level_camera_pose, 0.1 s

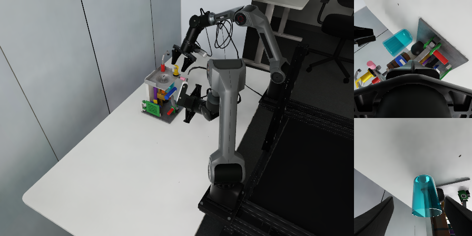R 11 734 1166, -40 87 -30, 60 0 -80, 76. L 34 738 891, -42 45 79, -31 74 -59, 0. Camera 851, 0 69 73, 100 0 0
R503683541460587470560500420076 L509685473458545579469574441000

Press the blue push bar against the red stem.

R503683541460587470560500420075 L506686481454537581470579446000
